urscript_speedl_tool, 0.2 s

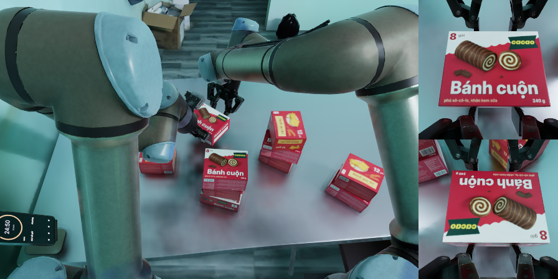R 36 803 728, -26 91 -33, -78 0 62, 48. L -37 806 638, 26 91 32, 78 0 -62, 48. Camera 884, 0 79 61, 100 0 0

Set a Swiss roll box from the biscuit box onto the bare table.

speedl(in_tool([-0.053, -0.006, -0.002, 0.05, -0.01, -0.14]), a=5) # right
rq_move(114) # right
speedl(in_tool([0.037, 0.026, 0.039, 0.06, 0.00, -0.12]), a=5) # left
rq_move(116) # left
